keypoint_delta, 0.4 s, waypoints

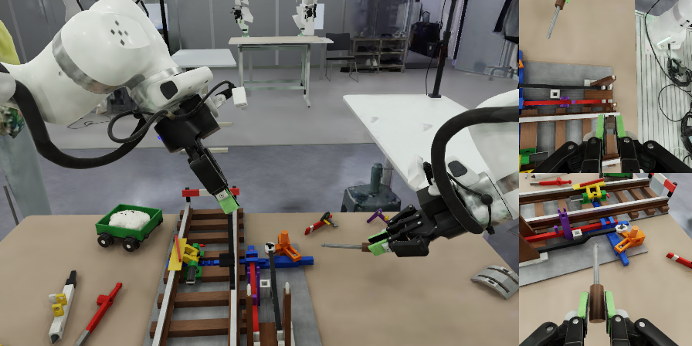R 216 430 588, -79 58 19, 23 1 97, 17. L -50 303 523, 52 80 -30, 5 -38 -92, 11. Camera 557, 0 43 90, 100 1 0

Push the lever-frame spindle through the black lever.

R451472415492481464474480433 L500500500500504510501496490
